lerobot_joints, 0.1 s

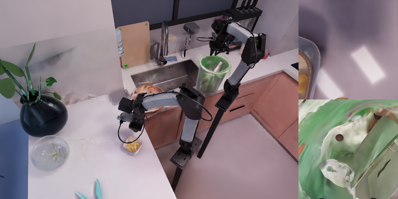R joints -30 81 78 -76 0 18, 236 -387 196, 17 -10 -98, -74 -67 -6, 29. L joints 21 91 60 -51 -2 -7, 278 364 75, 12 9 -99, 48 -88 -2, 17. Camera -139 727 969, 43 -49 -76, -75 -66 0
{"right_j1.pos": -30.2, "right_j2.pos": 80.8, "right_j3.pos": 77.7, "right_j4.pos": -75.7, "right_j5.pos": 0.0, "right_j6.pos": 17.9, "right_grip.pos": 30, "left_j1.pos": 21.0, "left_j2.pos": 91.1, "left_j3.pos": 60.1, "left_j4.pos": -50.7, "left_j5.pos": -2.2, "left_j6.pos": -7.0, "left_grip.pos": 17}

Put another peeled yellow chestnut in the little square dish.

{"right_j1.pos": -30.2, "right_j2.pos": 80.8, "right_j3.pos": 77.7, "right_j4.pos": -75.7, "right_j5.pos": 0.0, "right_j6.pos": 17.9, "right_grip.pos": 29, "left_j1.pos": 28.5, "left_j2.pos": 87.8, "left_j3.pos": 56.6, "left_j4.pos": -47.9, "left_j5.pos": -1.6, "left_j6.pos": -3.0, "left_grip.pos": 12}
